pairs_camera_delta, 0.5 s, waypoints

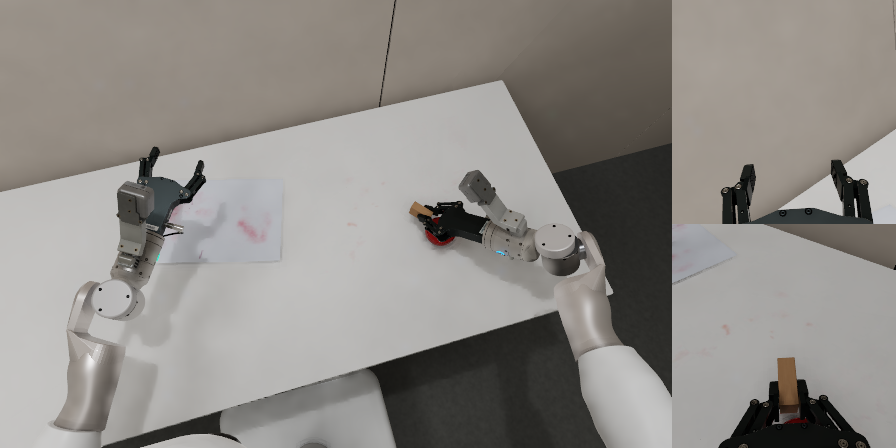R 186 -21 848, -70 -26 67, 59 -74 33, 16. L -280 -112 724, 23 -91 34, 95 28 11, 72. Camera 827, 0 -41 -91

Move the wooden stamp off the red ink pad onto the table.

R: position x=-42 y=-15 z=+20 rotation rx=+0.2 ry=-5.1 rz=-10.6 grip=-15
